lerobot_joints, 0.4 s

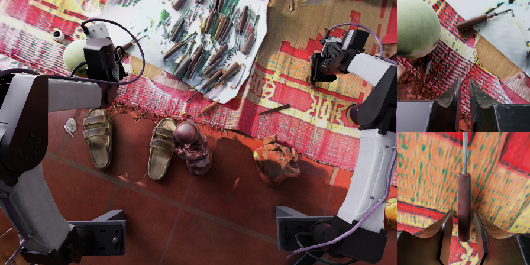R joints -18 174 125 -21 -6 -16, 517 -462 19, 36 0 -93, -2 -100 0, 30. L joints -8 136 66 31 -20 -13, 508 277 165, 76 23 -61, 26 -97 -5, 11. Camera 177 12 835, 15 -1 -99, -2 -100 1
{"right_j1.pos": -18.4, "right_j2.pos": 173.6, "right_j3.pos": 124.5, "right_j4.pos": -20.8, "right_j5.pos": -6.3, "right_j6.pos": -16.2, "right_grip.pos": 34, "left_j1.pos": -8.1, "left_j2.pos": 136.4, "left_j3.pos": 65.6, "left_j4.pos": 30.8, "left_j5.pos": -19.7, "left_j6.pos": -12.5, "left_grip.pos": 12}

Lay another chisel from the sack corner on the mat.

{"right_j1.pos": -18.2, "right_j2.pos": 158.8, "right_j3.pos": 112.5, "right_j4.pos": -17.7, "right_j5.pos": -5.3, "right_j6.pos": -7.4, "right_grip.pos": 35, "left_j1.pos": -12.3, "left_j2.pos": 141.7, "left_j3.pos": 73.1, "left_j4.pos": 23.6, "left_j5.pos": -11.9, "left_j6.pos": -2.8, "left_grip.pos": 22}
